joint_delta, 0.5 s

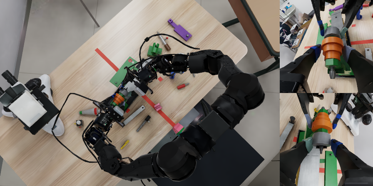R joints 45 20 -69 60 -11 28 28, 332 78 152, 19 85 -50, 83 14 54, 36. L joints -43 -41 70 43 7 -21 -63, 326 116 151, 29 -91 -30, -88 -13 -46, 44. Camera 67 239 1402, 17 -16 -97, -69 -72 0

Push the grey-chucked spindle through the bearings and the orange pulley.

R496501503506503499498518 L500500500500500500500517
